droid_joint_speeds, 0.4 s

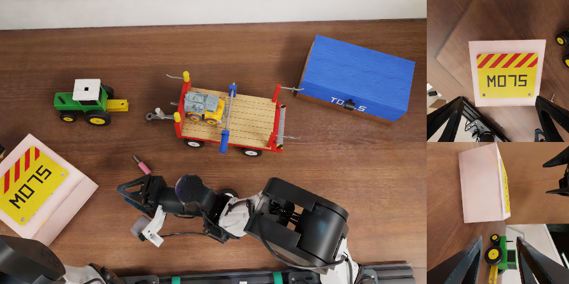R joints 60 118 45 63 -19 -83, 209 214 116, 19 97 -16, 21 12 97, 40. L joints 42 93 97 -83 -1 -9, 233 467 242, 11 13 -99, 79 -62 0, 84. Camera 23 28 898, 36 -2 -93, -4 -100 0

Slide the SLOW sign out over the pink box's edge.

[0.08, 0.34, 0.26, 0.23, -0.10, -0.13, 0.60, 0.00, 0.01, 0.01, 0.00, 0.00, 0.00, 0.15]
